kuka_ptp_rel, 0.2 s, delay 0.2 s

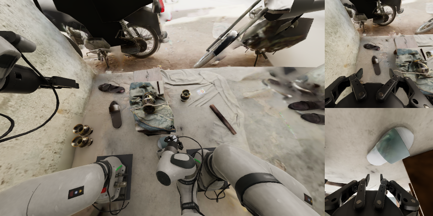R joints -33 -42 137 -169 15 171 -62, 164 -135 123, 52 -35 -78, 51 86 -4, 40. L joints 9 -63 3 -163 -3 128 12, 351 360 550, 49 0 -87, -1 -100 -1, 89. Camera 97 5 864, 40 -7 -91, -7 -100 5

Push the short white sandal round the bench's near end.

R: PTP_REL {A1 0.16, A2 0.06, A3 -0.10, A4 -0.01, A5 0.04, A6 -0.15, A7 0.02}
R: GRIP(39.7)
